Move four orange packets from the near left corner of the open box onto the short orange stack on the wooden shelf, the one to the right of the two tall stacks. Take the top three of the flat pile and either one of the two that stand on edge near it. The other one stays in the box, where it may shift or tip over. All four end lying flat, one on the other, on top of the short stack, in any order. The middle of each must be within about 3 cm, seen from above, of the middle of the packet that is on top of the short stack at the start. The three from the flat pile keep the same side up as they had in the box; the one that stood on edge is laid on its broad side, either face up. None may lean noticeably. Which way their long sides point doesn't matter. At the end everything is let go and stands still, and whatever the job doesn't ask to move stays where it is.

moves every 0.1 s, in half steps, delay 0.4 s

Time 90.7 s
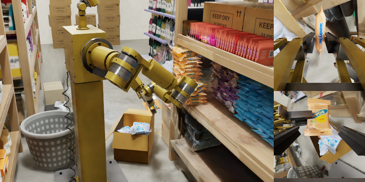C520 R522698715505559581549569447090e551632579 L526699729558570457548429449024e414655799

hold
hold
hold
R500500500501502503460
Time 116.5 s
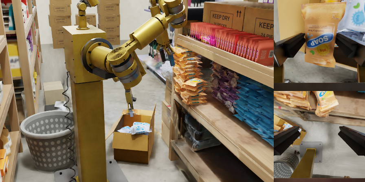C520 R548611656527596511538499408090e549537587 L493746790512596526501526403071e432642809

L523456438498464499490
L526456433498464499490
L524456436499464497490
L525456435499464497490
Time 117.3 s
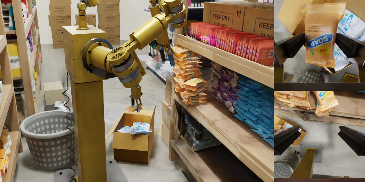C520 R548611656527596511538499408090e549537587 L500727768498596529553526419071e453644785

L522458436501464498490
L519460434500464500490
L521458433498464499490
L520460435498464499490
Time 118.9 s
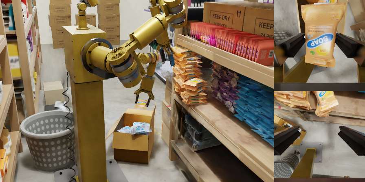C520 R548611656527596511538499408090e549537587 L510703730479596519595525482071e477623749

L504494495
L505496493501498498490
L502496494e508488508
L502496496e509484510
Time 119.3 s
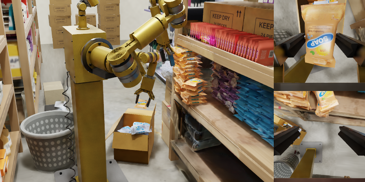C520 R548611656527596511538499408090e549537587 L510702728478596518595525483071e478620749

L506496500
L505496498500498500490
L503496497
L503496497
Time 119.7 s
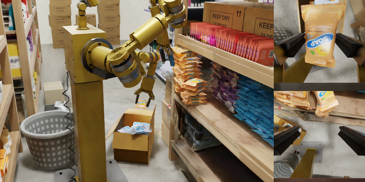C520 R548611656527596511538499408090e549537587 L510701726478596518595525484071e479618748

L503496497
L502498494e508484508
L502498494500498500490e508482508
L506494502
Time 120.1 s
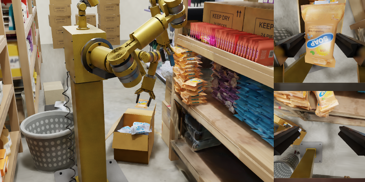C520 R548611656527596511538499408090e549537587 L511701726478596518596525485071e480616748

L504496500
L503498497
hold
hold
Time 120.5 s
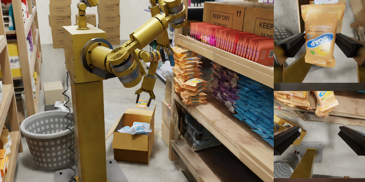C520 R548611656527596511538499408090e549537587 L511700724478596518596525485071e481614748

hold
hold
R505512509500498500500e504508506
R515546532500490496500e511530520
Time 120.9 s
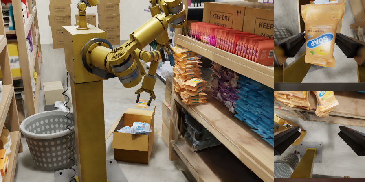C520 R548611656527596511538499408090e549538588 L512700725477596518596525486071e481614748

R525594560499480491500e520558536
R523638585500468489500e523588549
R508670601501458487500e525614556
R478692610503448486500e517634559
R438700613507440488500e508646555
R398692607509436493500e496652546
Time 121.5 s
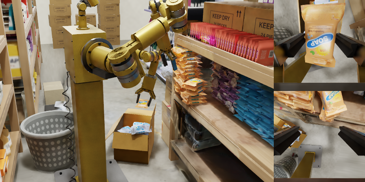C520 R553623665531594515547498412090e551546592 L512700725478596518596525486071e481613748

R361674592510434496500e485648537
R340646574513438499500e476636527
R337610554514446502500e473616517
R360574535512458503500e475588509
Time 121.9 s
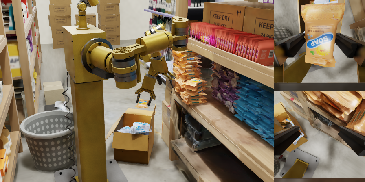C520 R549659690533588534577496437090e554571602 L512700725478596518596525486071e481613748

R409544517507476503500e482554506
R462520504504492502500e492522503
R490506498
hold
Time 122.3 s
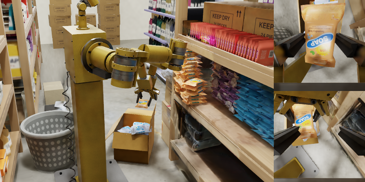C520 R519684706516583553596498474090e551595607 L512700725478596518596525486071e481613748

hold
hold
R499520517e491514505
R500558543e472540515
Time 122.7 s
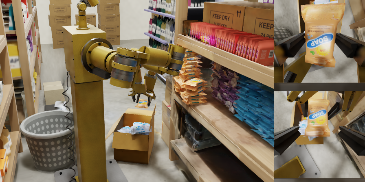C520 R511688708512582557598499481090e548602608 L512700725478596518596525486070e481613748

R498570542e466548514
R495540517e482528506
R493512501
hold
hold
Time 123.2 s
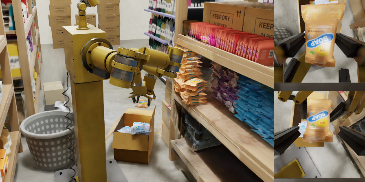C520 R512695713512581557598499481090e546605609 L512700725478596518596525486070e481613748

hold
R500500500501500503460
R500500500501500503460
R500500500500500500460
R500500500500500500460
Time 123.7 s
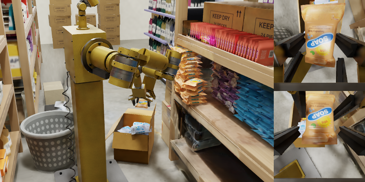C520 R511698715511582557598500481090e544608610 L512700725478596518596525486070e481613748

R500500500500500500460
R500500500500500500460
hold
hold
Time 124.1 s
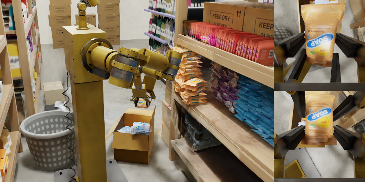C520 R511698715511581557598500481067e544608610 L512700725477596518596525485070e481613748

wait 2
L500500500500498500518
L500500500500498500518
L500500500500500500516
L500498500500500500505
hold
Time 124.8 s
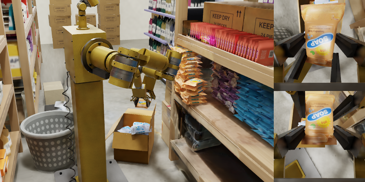C520 R511698715511581557598500481067e544608610 L512700724477596518596525485071e481613748

hold
hold
L510456491
L519412484
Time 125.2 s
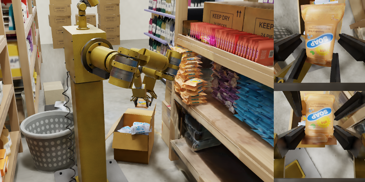C520 R511698715511581557598500481067e544608610 L512700725477596518596525486086e481612748

L505404515
L481416551
L475426572
L473428571e506480591
L485458541e504482558
L502486520
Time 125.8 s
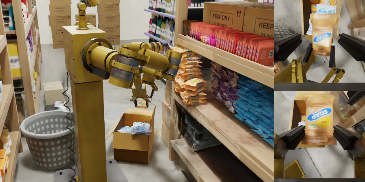C520 R511698715511581557598500481067e544608610 L512684726478596518596525486086e484605749

hold
hold
hold
R528470475
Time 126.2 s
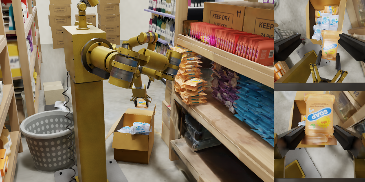C520 R511698715511581557598500481067e544608609 L508673737478596518596525487086e485603763

R553440450502498501490
R574424442
R573422437503500497490
R571422438
R569422438503498497490
R565420436
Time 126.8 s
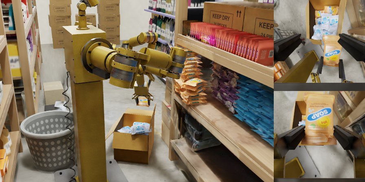C520 R515691708509581558599501483067e551603604 L508673737478596518596525487086e485603764

R564420433
R560418434504500500490
R560418432
R558418429503500497490
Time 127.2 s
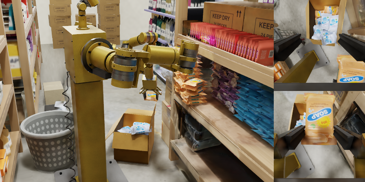C520 R527676695509581559599501485067e563592588 L508673737478596518596525487086e485603764

R553418429
R550418430505500498490
R549416429
R546416426e489448390
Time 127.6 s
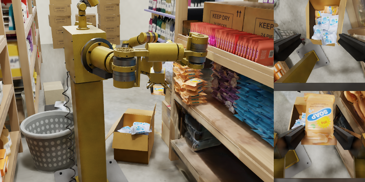C520 R537660680508580560599501486067e570581570 L508673737478596518596525487086e485603764

R542414424503500499490e480452390
R540412424505500498490
R538414425
R532416422504502500490
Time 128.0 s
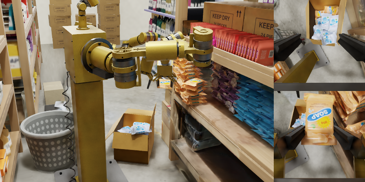C520 R545644665507579561599500488067e571572549 L508673737478596518596525487086e485603764

R528414423505500498490
R520448456
R511480489
hold
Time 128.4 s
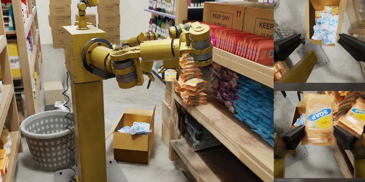C520 R551628649506578562599500490067e567566529 L508673737478596518596525487086e485603764

hold
R507504503497502501490e503500508
R527514509494510500490e513500527
R546526519490520498490e522500552
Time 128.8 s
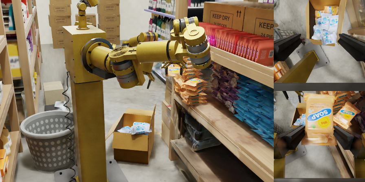C520 R554619641507577564599499490067e563565520 L508673737478596518596525487086e485603764

R561534530489528500490e529504577
R569536542489534500490e529510596
R570538550491540501490e529516614
R561536556494544500490e523524622
R550532557497544501490e515532621
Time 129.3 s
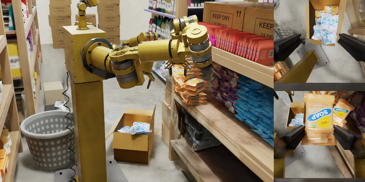C520 R562622644515579559597498478067e566565527 L508673737478596518596525487086e485603764

R535530556501540503490e506536611
R523528549503536503490e501536593
R511522537503528503490e496530572
R501514524503516503490e495520543
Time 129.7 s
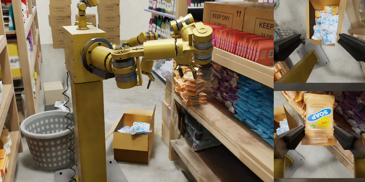C520 R579629653533582547585496447067e571569548 L508673737478596518596525487086e485603764

R495506511e498510516
hold
hold
hold
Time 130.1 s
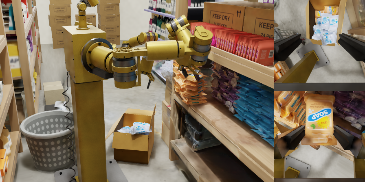C520 R585633661543582539569499428067e571574565 L508673737478596518596525487086e485603764

hold
R500502500500500500504
R502504501
R500506500
R500506500
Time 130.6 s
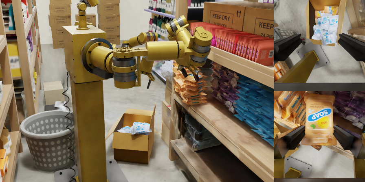C520 R584633662543582539568499427067e571576567 L508673737478596518596525487086e485603764

R500506500
R500506500
R500500500
R500500500
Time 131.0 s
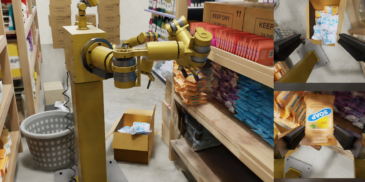C520 R584634662543582539568499426067e571576567 L508673737478596518596525487086e485603764

hold
hold
R500500500500500500518
R500500500500500500518
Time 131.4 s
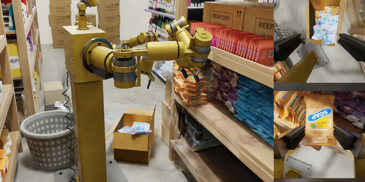C520 R585635662543582538568499426067e571576567 L508673737478596518596525487086e485603764

R500500500500500500514
hold
hold
hold
hold
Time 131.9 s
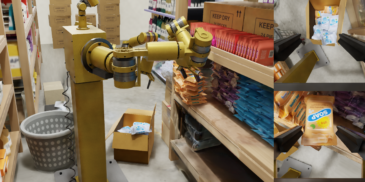C520 R585635662543582538568499426082e571576567 L508673737478596518596525487086e485603764

R482462482
R462424465
R457402463
R457402463
R476440479
R495478496
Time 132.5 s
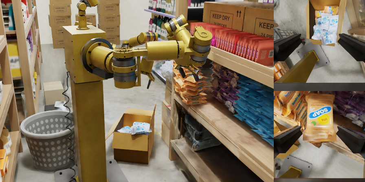C520 R581631659542582538568499426083e571574567 L508673737478596518596525487086e485603764

hold
hold
hold
hold
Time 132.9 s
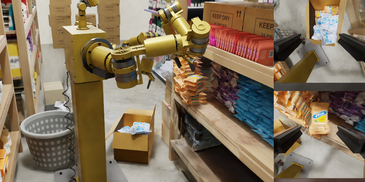C520 R575616653543582539568499427083e569564566 L508673737478596518596525487086e485603764

hold
hold
hold
hold
